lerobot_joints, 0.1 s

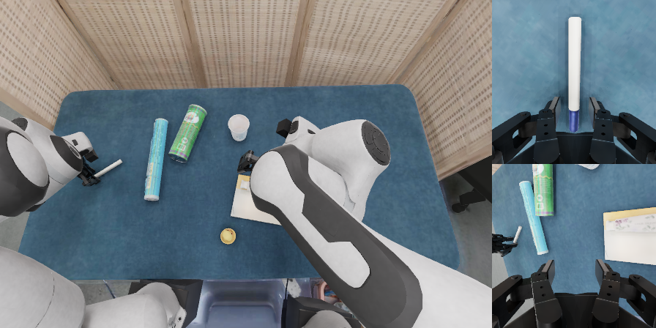R joints 29 -21 0 -154 48 143 -46, 368 21 262, 7 54 -84, -10 -83 -55, 50. L joints 22 22 17 -139 -19 160 54, 362 566 25, 0 0 -100, -71 -71 0, 36. Camera 158 1 878, 35 6 -93, 15 -99 -1
{"right_j1.pos": 29.4, "right_j2.pos": -21.3, "right_j3.pos": -0.4, "right_j4.pos": -153.9, "right_j5.pos": 47.6, "right_j6.pos": 143.4, "right_j7.pos": -45.6, "right_grip.pos": 59, "left_j1.pos": 21.7, "left_j2.pos": 22.4, "left_j3.pos": 16.6, "left_j4.pos": -139.3, "left_j5.pos": -18.5, "left_j6.pos": 159.6, "left_j7.pos": 54.4, "left_grip.pos": 42}

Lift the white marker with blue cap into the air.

{"right_j1.pos": 29.4, "right_j2.pos": -21.3, "right_j3.pos": -0.4, "right_j4.pos": -153.9, "right_j5.pos": 47.6, "right_j6.pos": 143.4, "right_j7.pos": -45.6, "right_grip.pos": 59, "left_j1.pos": 22.3, "left_j2.pos": 23.2, "left_j3.pos": 16.0, "left_j4.pos": -139.0, "left_j5.pos": -19.0, "left_j6.pos": 160.1, "left_j7.pos": 55.0, "left_grip.pos": 43}
